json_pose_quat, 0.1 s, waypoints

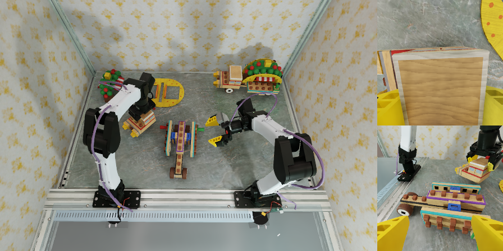R 245 -94 168, -12 96 -25, 99 12 -2, 74. L 388 218 97, 15 14 -98, 74 -68 1, 63. Camera -165 3 954, 49 -1 -87, 0 -100 1
{"right": {"position": [0.245, -0.094, 0.168], "rotation": [0.460, -0.530, -0.589, -0.401], "gripper": 0.074}, "left": {"position": [0.388, 0.218, 0.097], "rotation": [0.035, -0.910, -0.401, -0.096], "gripper": 0.063}}

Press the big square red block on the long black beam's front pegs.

{"right": {"position": [0.245, -0.093, 0.168], "rotation": [0.462, -0.533, -0.585, -0.401], "gripper": 0.073}, "left": {"position": [0.388, 0.236, 0.109], "rotation": [0.076, -0.809, -0.575, -0.097], "gripper": 0.022}}
